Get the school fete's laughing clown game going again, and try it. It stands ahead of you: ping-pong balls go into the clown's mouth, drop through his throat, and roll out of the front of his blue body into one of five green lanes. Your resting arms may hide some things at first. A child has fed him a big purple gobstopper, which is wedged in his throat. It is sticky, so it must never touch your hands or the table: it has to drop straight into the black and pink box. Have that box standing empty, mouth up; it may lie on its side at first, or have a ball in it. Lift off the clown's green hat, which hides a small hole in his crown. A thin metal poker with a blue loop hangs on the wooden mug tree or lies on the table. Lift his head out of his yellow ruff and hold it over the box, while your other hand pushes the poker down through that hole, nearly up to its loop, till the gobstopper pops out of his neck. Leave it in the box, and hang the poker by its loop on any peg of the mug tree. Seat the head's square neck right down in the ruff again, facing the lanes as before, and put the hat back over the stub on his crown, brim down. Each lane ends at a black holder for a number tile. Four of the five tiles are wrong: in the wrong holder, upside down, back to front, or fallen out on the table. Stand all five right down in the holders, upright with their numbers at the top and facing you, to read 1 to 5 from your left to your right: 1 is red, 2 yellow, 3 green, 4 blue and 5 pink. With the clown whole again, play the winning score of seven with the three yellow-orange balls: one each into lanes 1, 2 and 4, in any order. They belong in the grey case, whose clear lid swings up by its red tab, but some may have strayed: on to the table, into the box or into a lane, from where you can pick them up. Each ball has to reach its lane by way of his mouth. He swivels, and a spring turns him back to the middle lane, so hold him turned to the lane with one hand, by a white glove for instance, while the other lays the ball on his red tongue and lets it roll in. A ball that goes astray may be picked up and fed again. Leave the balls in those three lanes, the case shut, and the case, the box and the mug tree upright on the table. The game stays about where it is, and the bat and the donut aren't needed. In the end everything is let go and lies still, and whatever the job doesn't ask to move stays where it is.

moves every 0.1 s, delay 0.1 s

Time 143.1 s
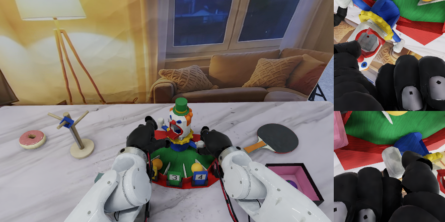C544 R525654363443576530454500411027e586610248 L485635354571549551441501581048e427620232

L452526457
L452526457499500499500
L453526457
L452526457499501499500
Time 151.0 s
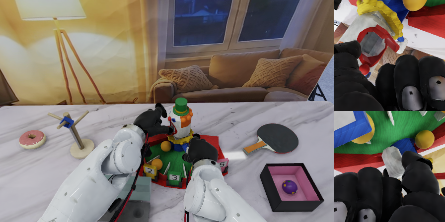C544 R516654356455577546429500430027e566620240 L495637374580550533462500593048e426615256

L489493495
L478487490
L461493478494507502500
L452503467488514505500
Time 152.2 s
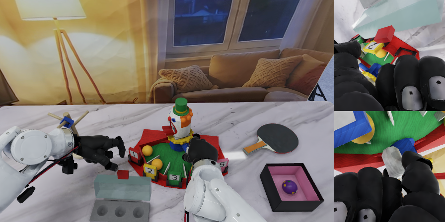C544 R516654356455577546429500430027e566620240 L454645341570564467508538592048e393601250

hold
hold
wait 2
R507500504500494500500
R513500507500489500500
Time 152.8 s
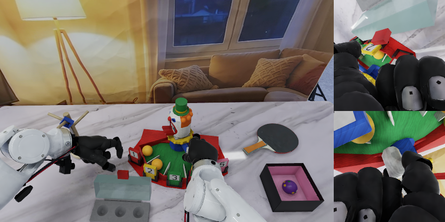C544 R515654356452576543432499427027e569619240 L454644341569564467508538592048e392600250

R525499514501485499500
R527499518501481499500
R530498523501481498500
R528498526501482498500
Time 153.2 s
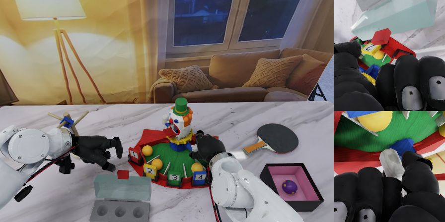C544 R522655361442576529455499411027e579614245 L454644341569564467508538592048e392600250

R524498529501482498500
R522497531501482499500
R518496529501485499500
R515497526501488498500
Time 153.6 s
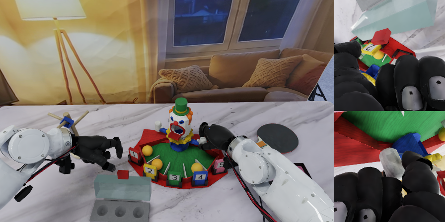C544 R528655371436576512481499402027e584608255 L454644341569564467508538592048e392600250

R509498516501494499500
R506497509
R502498503
R502498503
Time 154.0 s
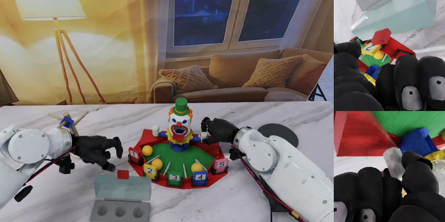C544 R530655374436577508487500401027e583606261 L454644341569564467508538592048e392600250

R502498503
R502497503
R501498502
R501499501
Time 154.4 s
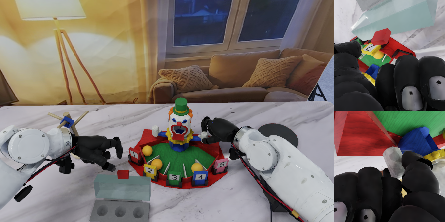C544 R530654375436576509486500401027e583606262 L454644341569564467508538592048e392600250

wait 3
L503510495500499500491
L507520490500498500491
L510526485
L511526485499498499500
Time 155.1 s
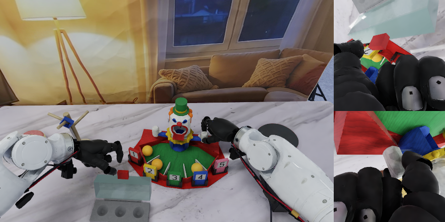C544 R530654375436576509486500401027e583606262 L456650339570565469506538592043e392601247

L507511482
L504496477
L500486474
L499485470
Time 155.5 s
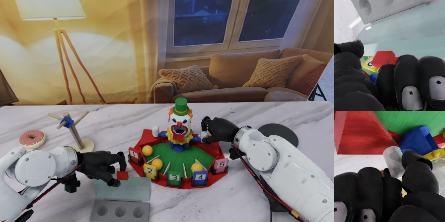C544 R530654375436576509486500401027e583606262 L458650330571564470505538592043e390601240

L498489467
L498493465
L497499464
L497504463
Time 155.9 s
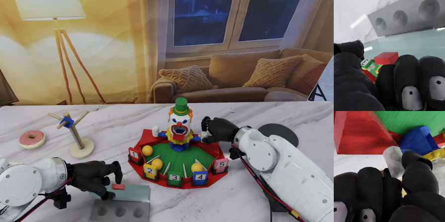C544 R530654375436576509486500401027e583606262 L457646318571564470505538593043e384595230

L497510464
L498514464
L498519468
L498521472
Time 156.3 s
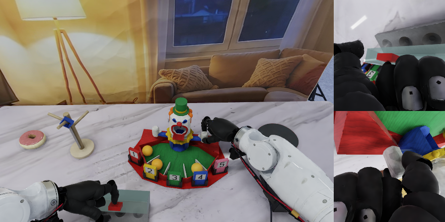C544 R530654375436576509486500401027e583606262 L456651304571564470505538593043e380590221

L499520479
L499517484
L499510492
L499505496
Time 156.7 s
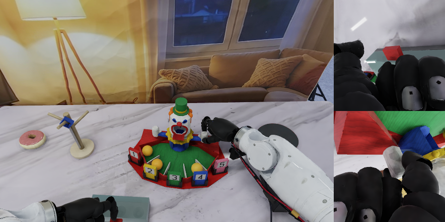C544 R530654375436576509486500401027e583606262 L456657298570564470505538592043e380588217

hold
hold
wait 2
R500500500500500500534 L496492504500500500518
R500500500500500500534 L492483508500500500518
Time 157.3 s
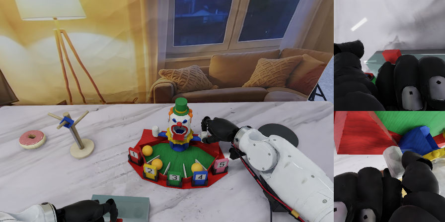C544 R530654375436576509486500401042e584605261 L456657298571564469505539592048e379587217

R504489500500500500514 L488469517500500501508
R507479499 L488461522
R517468496 L492456531
R525463491 L496457534
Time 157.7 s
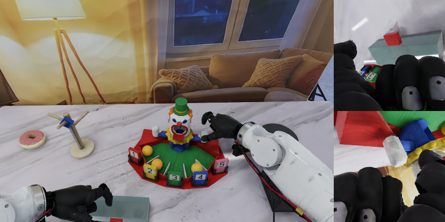C544 R533647374436576509486500401056e588603259 L451643306571563468504540591056e377584221

R537465488 L499465529
R542471484 L499473523
R535481486 L500487512
R525487489 L500495505
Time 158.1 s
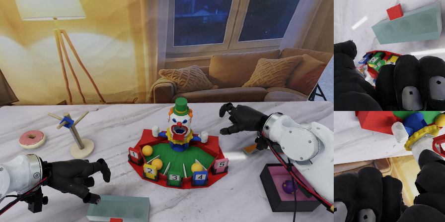C544 R548634369436576510486501401057e598599254 L451632315570564470505538592056e377584227

R511494493
R504499497
R499502498
R499502499
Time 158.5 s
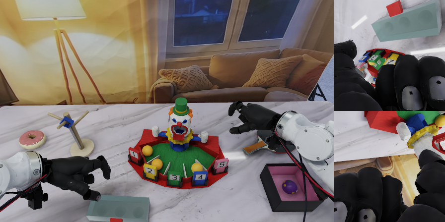C544 R551632368436576510486501401057e601597251 L451632315570564470505538592056e377585228

R499502499
hold
hold
hold
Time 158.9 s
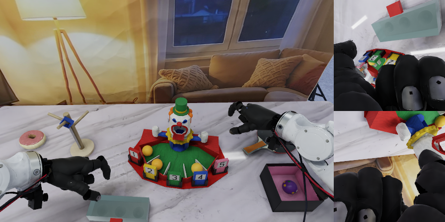C544 R551632368436577509486501401057e601597251 L451632315570564469505539592056e377585228

hold
hold
hold
hold
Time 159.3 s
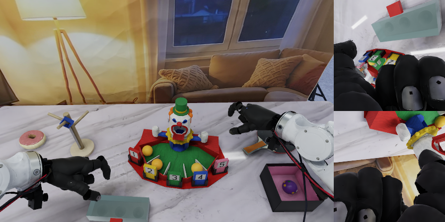C544 R551632368436576509486500401057e601597251 L451632315570564469505539592056e377585228

hold
hold
hold
hold
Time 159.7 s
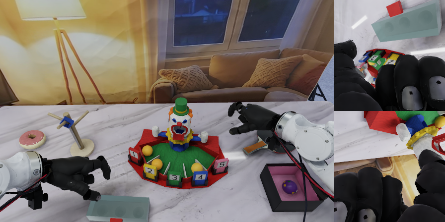C544 R551632368436576509486500401057e601597251 L451632315570564469505539592056e377585228

done
